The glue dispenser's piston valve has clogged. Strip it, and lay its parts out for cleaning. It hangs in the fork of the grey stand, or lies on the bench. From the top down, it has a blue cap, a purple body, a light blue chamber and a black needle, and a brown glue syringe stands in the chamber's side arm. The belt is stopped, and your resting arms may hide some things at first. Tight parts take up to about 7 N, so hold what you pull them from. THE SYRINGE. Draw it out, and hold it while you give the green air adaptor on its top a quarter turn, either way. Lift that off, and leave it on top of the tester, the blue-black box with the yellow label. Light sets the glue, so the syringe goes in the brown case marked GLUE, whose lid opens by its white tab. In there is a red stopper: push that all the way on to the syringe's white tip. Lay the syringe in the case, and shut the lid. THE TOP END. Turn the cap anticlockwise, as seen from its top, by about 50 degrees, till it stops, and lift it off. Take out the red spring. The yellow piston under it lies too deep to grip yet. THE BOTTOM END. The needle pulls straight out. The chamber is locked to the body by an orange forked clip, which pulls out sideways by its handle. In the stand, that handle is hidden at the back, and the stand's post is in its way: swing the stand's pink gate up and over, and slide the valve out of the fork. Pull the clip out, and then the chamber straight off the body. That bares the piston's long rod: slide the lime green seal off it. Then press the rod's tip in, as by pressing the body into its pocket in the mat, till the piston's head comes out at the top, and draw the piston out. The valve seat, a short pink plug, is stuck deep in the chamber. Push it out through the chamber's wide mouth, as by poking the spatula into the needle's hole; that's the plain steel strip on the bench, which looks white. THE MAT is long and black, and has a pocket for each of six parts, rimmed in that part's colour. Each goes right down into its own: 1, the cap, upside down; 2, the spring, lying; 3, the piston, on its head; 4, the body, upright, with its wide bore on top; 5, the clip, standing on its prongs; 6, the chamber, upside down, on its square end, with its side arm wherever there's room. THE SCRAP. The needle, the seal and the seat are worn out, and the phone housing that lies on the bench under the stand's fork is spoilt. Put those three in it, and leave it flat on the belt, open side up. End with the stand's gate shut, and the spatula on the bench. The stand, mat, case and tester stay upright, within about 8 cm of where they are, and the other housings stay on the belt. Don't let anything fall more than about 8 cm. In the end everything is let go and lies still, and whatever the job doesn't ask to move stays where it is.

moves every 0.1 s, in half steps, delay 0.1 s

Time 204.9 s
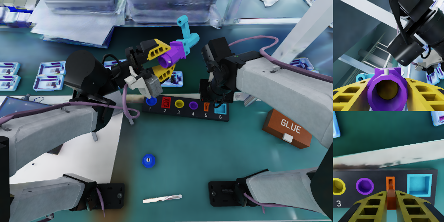C566 R539631320504597526599499488009 L505578320593485533528588462038

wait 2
R502504504498502502491
R503506508
R500508506506502500491
R496512504512500501491
R496514498520500499491
R499506492524502498491
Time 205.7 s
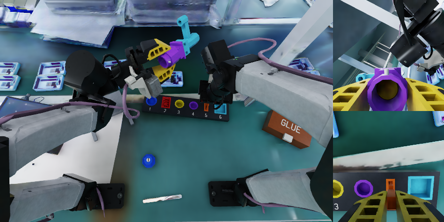C566 R539633320503596528599500489009 L505578320593485533528588462038

R498500494520502497491
R498500494518504499491
R499502492518504499491
R499502492516506501491
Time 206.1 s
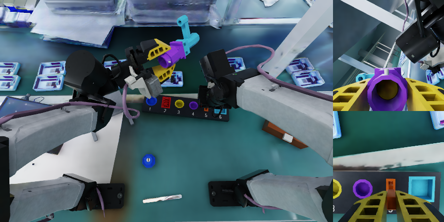C566 R539634319505592538600499490009 L505578320593485533528588462038

R500502496510506501491
R500502498504506502491
hold
hold
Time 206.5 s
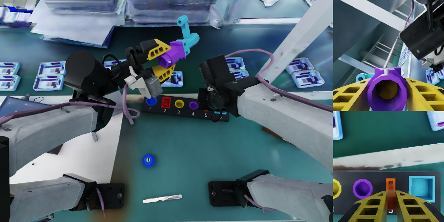C566 R539634318505590543599499490009 L505578320593485533528588462038

R500502498502504502515
R500502498500502500515
R500502498500502500513
R498496504
